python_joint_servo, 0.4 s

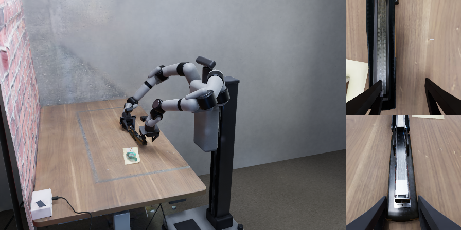R joints -61 63 -89 -71 57 -40 -67, 433 -236 15, 1 87 -49, 100 -1 0, 38. L joints -74 48 -78 -120 37 45 -37, 405 18 44, 0 -37 -93, -100 0 0, 51. Torso joints 590. Base. Camera 929 1645 819, -36 -87 -34, -92 38 0
right.servo_j([-1.072, 1.106, -1.560, -1.232, 0.996, -0.696, -1.169])
right.gripper.move(0.038)
left.servo_j([-1.284, 0.836, -1.359, -2.086, 0.651, 0.788, -0.646])
left.gripper.move(0.051)
torso.move(0.590)
base.move(0.000, 0.000, 0.000)

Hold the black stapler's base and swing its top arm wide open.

right.gripper.move(0.070)
left.servo_j([-1.285, 0.836, -1.359, -2.087, 0.652, 0.785, -0.647])
left.gripper.move(0.052)
